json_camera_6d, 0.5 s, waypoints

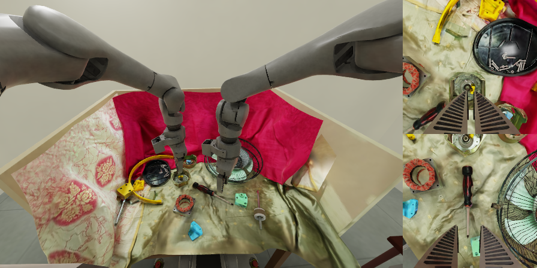R 91 218 621, 0 84 54, 51 -47 72, 44. L -108 175 719, 1 84 55, -43 -49 76, 10. Base. Camera 614, 0 -84 -54
{"right": {"position": [0.091, 0.218, 0.621], "rotation": [-0.862, -0.270, 0.428, 0.506, -0.468, 0.724], "gripper": 0.044}, "left": {"position": [-0.108, 0.175, 0.719], "rotation": [-0.905, 0.238, -0.353, -0.426, -0.490, 0.760], "gripper": 0.010}, "base": [0.000, 0.000, 0.000]}

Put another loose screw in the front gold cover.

{"right": {"position": [0.091, 0.218, 0.621], "rotation": [-0.863, -0.271, 0.428, 0.506, -0.468, 0.724], "gripper": 0.045}, "left": {"position": [-0.162, 0.157, 0.750], "rotation": [-0.549, 0.648, -0.527, -0.824, -0.315, 0.470], "gripper": 0.010}, "base": [0.000, 0.000, 0.001]}
